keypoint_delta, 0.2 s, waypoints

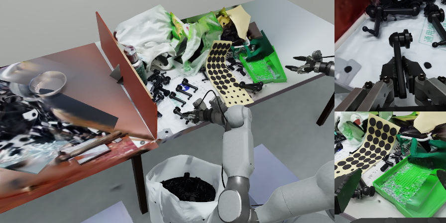R 604 815 1120, -75 25 61, 64 3 77, 100. L 70 927 863, -66 55 51, 61 0 79, 10. Camera 972, 0 72 69, 100 0 0

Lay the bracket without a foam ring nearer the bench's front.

L510504506493500493506500509
